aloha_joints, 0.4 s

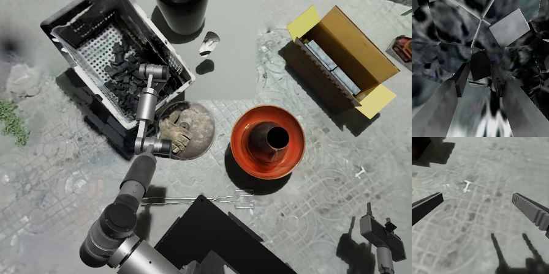R joints 112 -78 -87 -76 16 53 -8, 646 -388 195, 72 1 -69, 0 -100 -1, 92. L joints -118 -72 61 -47 -3 78 -60, 472 689 88, 5 1 -100, 100 7 5, 27. Torso joints 44. Base. Camera 339 303 1238, 9 7 -99, 63 -77 0
[-2.056, -1.248, 1.073, -0.824, -0.046, 1.356, -1.051, 0.29, 1.953, -1.360, -1.511, -1.318, 0.285, 0.920, -0.137, 1.00, 0.044, 0.000, 0.000, 0.000]

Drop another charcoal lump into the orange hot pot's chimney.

[-2.045, -1.260, 1.049, -0.995, -0.029, 1.509, -1.044, 0.00, 1.953, -1.360, -1.511, -1.318, 0.285, 0.920, -0.137, 1.00, 0.044, 0.000, 0.000, 0.000]
